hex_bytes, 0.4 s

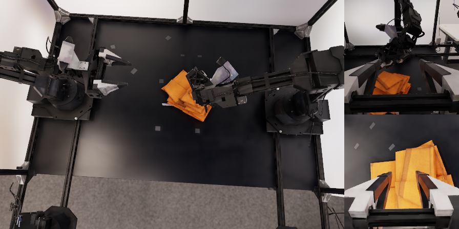R 137 797 335, 17 82 55, 67 31 -68, 35. L -134 614 288, 100 -1 -9, -9 0 -100, 60. Camera 928, 1 97 26, 100 -1 0

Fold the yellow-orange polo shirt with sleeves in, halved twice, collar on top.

8277698866F17148E36E7800800800800800800000
